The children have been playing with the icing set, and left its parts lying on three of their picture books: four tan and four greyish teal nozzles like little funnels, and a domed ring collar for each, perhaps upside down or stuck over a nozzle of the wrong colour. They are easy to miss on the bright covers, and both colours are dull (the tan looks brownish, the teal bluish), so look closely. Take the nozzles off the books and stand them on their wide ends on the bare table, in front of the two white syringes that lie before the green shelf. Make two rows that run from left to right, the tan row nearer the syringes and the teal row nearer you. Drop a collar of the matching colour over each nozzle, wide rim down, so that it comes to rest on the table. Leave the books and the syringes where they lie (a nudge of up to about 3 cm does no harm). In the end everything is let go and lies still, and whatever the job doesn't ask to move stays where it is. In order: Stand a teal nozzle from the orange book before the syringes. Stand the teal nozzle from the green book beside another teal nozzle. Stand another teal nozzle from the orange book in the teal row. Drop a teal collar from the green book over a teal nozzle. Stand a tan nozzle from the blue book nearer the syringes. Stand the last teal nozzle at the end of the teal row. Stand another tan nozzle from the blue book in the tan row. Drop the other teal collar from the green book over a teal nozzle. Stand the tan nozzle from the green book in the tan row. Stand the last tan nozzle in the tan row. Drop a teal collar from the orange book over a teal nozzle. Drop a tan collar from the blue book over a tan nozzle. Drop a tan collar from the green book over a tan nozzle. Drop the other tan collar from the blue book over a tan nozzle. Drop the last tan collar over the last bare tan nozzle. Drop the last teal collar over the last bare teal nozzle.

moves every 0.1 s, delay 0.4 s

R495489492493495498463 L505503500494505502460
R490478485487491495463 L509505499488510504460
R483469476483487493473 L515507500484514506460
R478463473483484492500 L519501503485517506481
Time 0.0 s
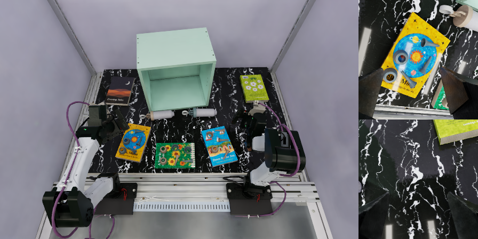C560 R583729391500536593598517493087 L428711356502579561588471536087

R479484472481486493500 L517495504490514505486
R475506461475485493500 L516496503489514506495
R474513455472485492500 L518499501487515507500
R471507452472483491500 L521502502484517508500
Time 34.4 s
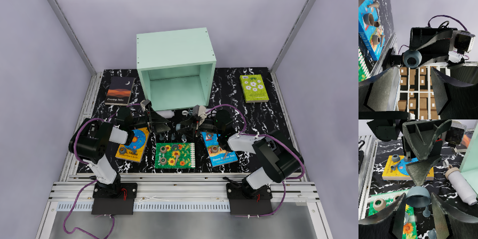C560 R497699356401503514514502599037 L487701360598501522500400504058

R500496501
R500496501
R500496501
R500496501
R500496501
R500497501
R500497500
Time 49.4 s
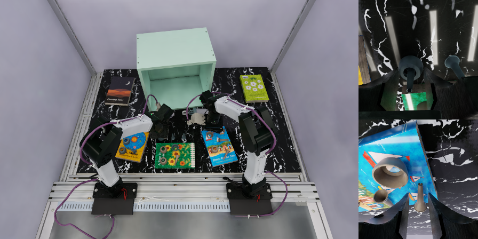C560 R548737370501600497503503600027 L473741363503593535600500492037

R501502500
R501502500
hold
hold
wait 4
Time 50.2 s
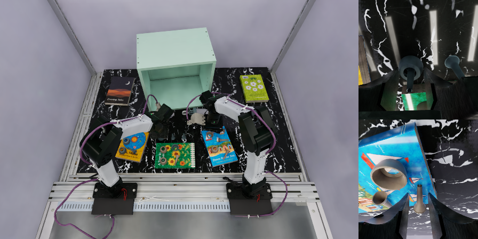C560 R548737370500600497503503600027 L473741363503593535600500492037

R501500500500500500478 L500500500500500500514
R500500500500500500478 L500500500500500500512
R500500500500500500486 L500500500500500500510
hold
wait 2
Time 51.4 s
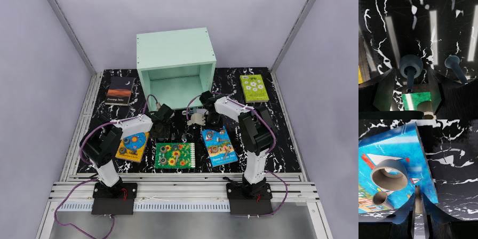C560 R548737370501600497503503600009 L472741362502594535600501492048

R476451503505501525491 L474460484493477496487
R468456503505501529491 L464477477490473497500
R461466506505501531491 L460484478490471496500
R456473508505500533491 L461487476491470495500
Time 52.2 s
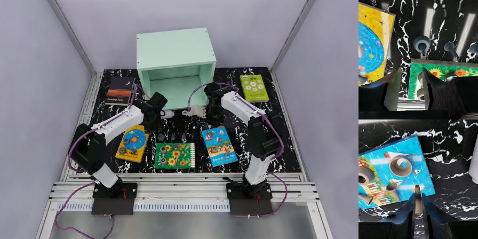C560 R540724370475597498505504600009 L464721360497595530598497521032

R451477513508502536491 L467493474491471493500
R451475515509502537491 L468494473490471493500
R452474515509502537491 L469494472490471493500
R452471517510502537491 L469495472490472493500
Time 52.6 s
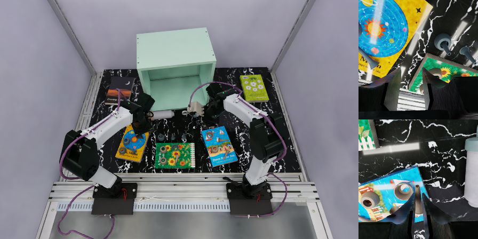C560 R530725371451587500507504600009 L454721354494598521587495548032

R451467518511502538491 L470495471490472493500
R451465519511502538491 L470496471490472493500
R450461518512501538491 L477501474490472493500
R450458518512500538491 L483505476490473492500
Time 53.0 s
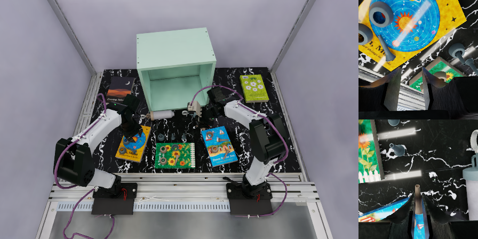C560 R519727372430572504511505599009 L443721349493599513569495572032

R456460515512499538491 L493513484492481494500
R462464511511498536491 L499518491494488495500
R473467508509498528491 L503514496497494496500
R481472507510497520491 L503512501498497496500
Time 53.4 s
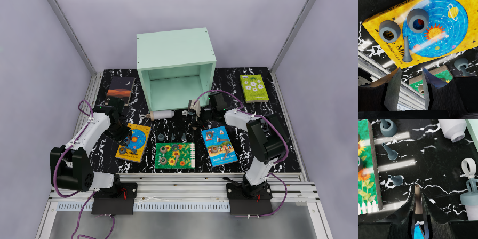C560 R508725376412545513517505598009 L434723343496600503544499590032

R485476505510496514491 L503508502500498497500
R489487502509496510491 L502506502500498497500
R492496498506496507491 L502505500499498497500
R493498497505496505491 L501504499498498497500
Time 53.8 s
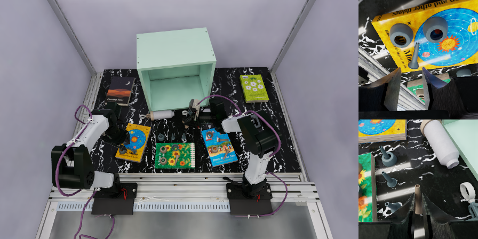C560 R502724377405527517519507598009 L433727342497600500538502592032

R493495498506496504491 L502502498498499497500
R493493499506496504491 L502501496498499497500
R494495498506496504491 L502499496498499497500
R494497498505496504491 L502499495498499497500
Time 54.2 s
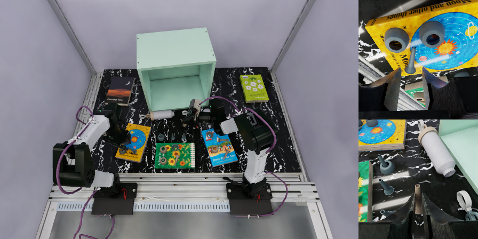C560 R501726378404522517519506598009 L434729343497600501538500592032

R494496497505496503491 L501499495498499497500
R494492498505497503491 L501499495498499497500
R494489498505497503491 L501499495498499498500
R494488498505497503491 L501498495498499498500
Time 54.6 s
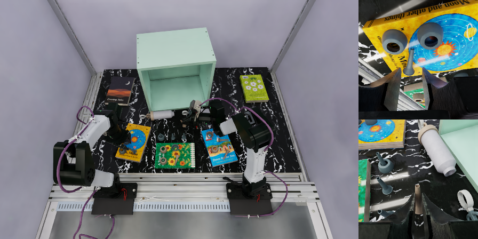C560 R501727378404521517518505598009 L434730344497600501538500592032

R495488498505497503491 L501498495498499498500
R495488498505497503491 L501498495498498498500
R495488498505497503491 L501498495498498498500
R495488499505497503491 L501498495498498498500
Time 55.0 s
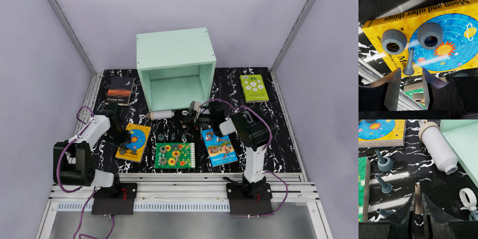C560 R500728378404521517518505598009 L434730344498600501538500592032

R495488499505497503491 L500498495498499498500
R495489499504497503491 L500498495498499498500
R495490499504497503491 L501498495498499498500
R495490498504497503491 L501498495498499498500
R496491498503497503491 L501498495498499498500
R496492498503497502491 L501498495498499498500
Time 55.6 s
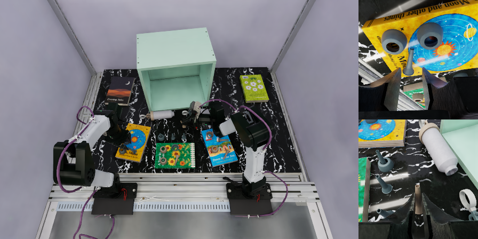C560 R500728378404520517518504598009 L434730344498600501538500593032

R496493498502498502491 L501499495498499498500
R496493498502498502491 L501498495498499498500
R496493498502498502491 L501499495
R497493499502498502491 L500499495
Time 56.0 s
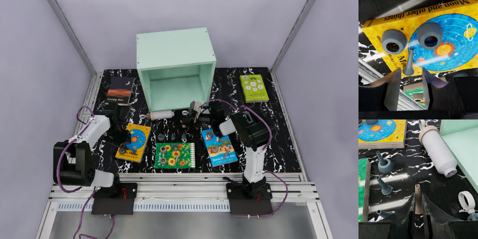C560 R500727378403519516517503598009 L434730344498600501538500593032

R497493499502498502491 L500499495
R497493499502498502491 L500499495
R497493499502498502491 L500499495
R497493499502498502491 L500499495
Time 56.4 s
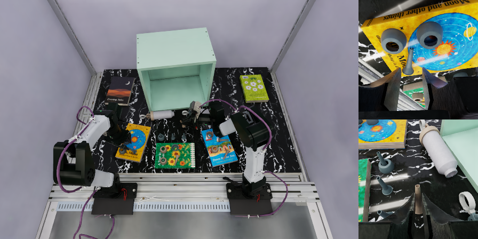C560 R500727378403519516517503599009 L434730344498600501537500593032

R497494499502498501491 L500499495
R497495499 L500499496
R498496500 L500499496
R498496500 L500499498
R499496501
R499496501
R499496501
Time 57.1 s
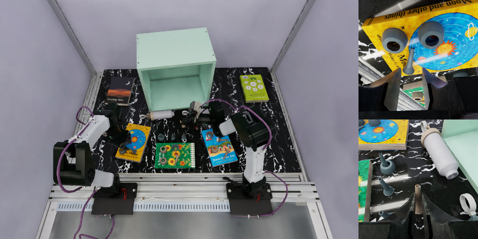C560 R499726378403518515516503599009 L434729343499600500537500593032

R499496501
R499506502 L500507500
R500516503 L501515500
R500519503 L501521500
R500519502 L501523505
R500510503 L501520509
R500503503503500501491 L501517511503500500500
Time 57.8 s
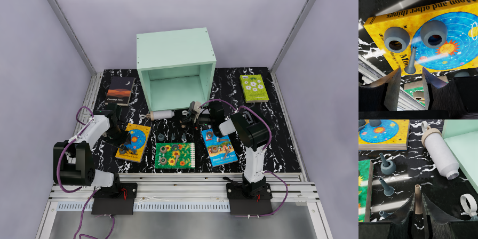C560 R499727378403518515515502599009 L434731341499600498537502593032

R500501503503500501491 L500512510503500500500
R500502502 L500509509
R500502502501500500521 L501506508503501500475
R501503501501500500521 L501505507502501500475
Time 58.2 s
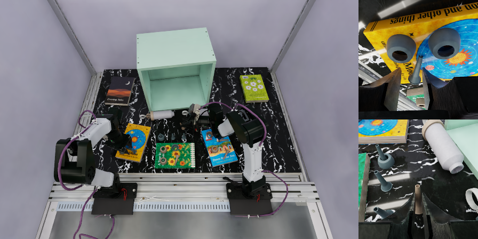C560 R499732378403518514515503599009 L434736340500600497537503593032

R501503501501500500519 L500505506502501500482
R501503501 L500505503
R501504501 L500505503
R501504501 L500504503
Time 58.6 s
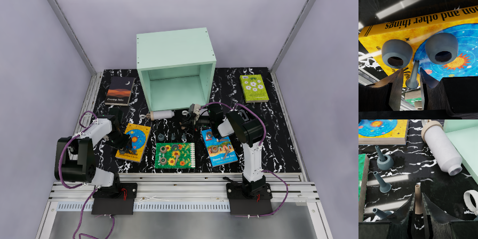C560 R499732378403518514515502599027 L434737342500600499536501593009

R501505501 L500505503
R501495501 L500499503
R501485501 L500493503
R501468501 L500479503
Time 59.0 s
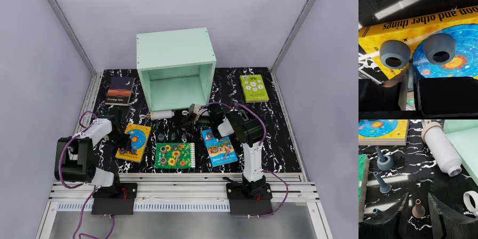C560 R499731378403517514515502599029 L434737342500600499536501593009

R501451501 L500465504
R506453497504496494500 L508454508508506503500
R511465493506492487500 L516450513515512505500
R518486487507489482500 L525455512518516506500
R524502480505488479500 L531460512518517507500
R525510479503490481500 L524469513515512507500
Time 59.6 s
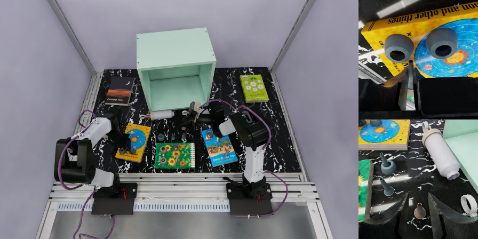C560 R499721377402517514514500599029 L434731342500600499536501593009

R529510477504489480500 L526472517517511507500
R531505476506488479500 L529473520519512508500
R526500482506490484500 L523477519517509506500
R528498480507490483500 L528480523520510506500
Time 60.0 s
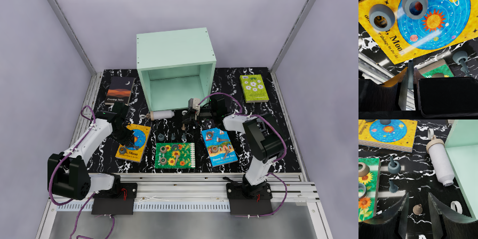C560 R503717374405531506503490599029 L444720343498599514554489584009

R532501478508489481500 L530483527523510505500
R536502475509487477500 L540484530527514506500
R539499473511486476500 L548485532530517505500
R540499472511486475500 L547486534530516504500
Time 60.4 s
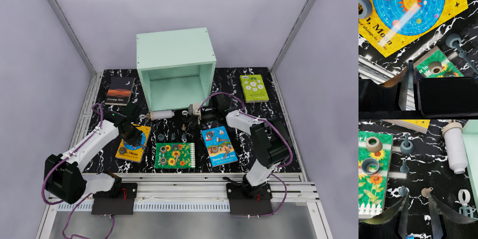C560 R508718368410544498490485598029 L451717343494597524565486575009

R541500470510485474500 L547488535530515504500
R541500469510485474500 L547491534529515505500
R541500470510484474500 L547493532529516506500
R540499468509483474500 L548493530529517506500
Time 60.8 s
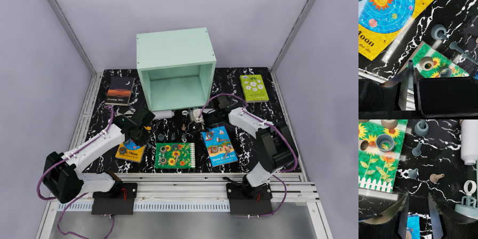C560 R517718362421561493475478594029 L463715346495590543579477557009

R540499467509483473500 L549491530530518506500
R541501467508484473500 L550489529530518506500
R543501467508484472500 L552487529530518505500
R545503466508485472500 L553486528530519504500
